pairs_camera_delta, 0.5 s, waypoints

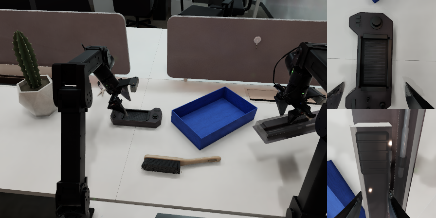R 421 28 795, 7 75 66, 24 62 -74, 39. L -153 -16 952, 46 71 53, -9 63 -77, 87. Camera 698, 0 -76 -65

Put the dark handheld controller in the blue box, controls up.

R: position x=+0 y=+0 z=+0 rotation rx=-0.1 ry=+0.0 rz=+0.0 grip=-39 | L: position x=+0 y=-4 z=+4 rotation rx=+0.6 ry=+2.7 rz=-1.1 grip=+1
